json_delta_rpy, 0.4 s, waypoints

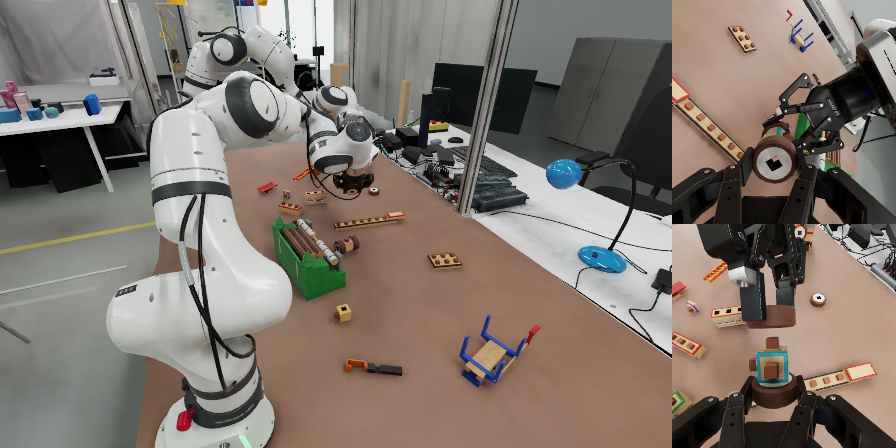R 504 71 170, 21 56 -80, 94 -34 1, 52. L 525 134 225, -24 -76 -60, -65 -34 68, 52. Camera 53 -936 716, 30 79 -53, 93 -36 0

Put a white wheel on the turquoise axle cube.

{"right": {"position": {"x": -1.3, "y": -0.4, "z": 0.0}, "rotation": {"roll": 0.0, "pitch": 0.2, "yaw": 0.2}, "grip": 0.13}, "left": {"position": {"x": 1.8, "y": -1.1, "z": -3.7}, "rotation": {"roll": -0.5, "pitch": -0.4, "yaw": -0.5}, "grip": 0.14}}
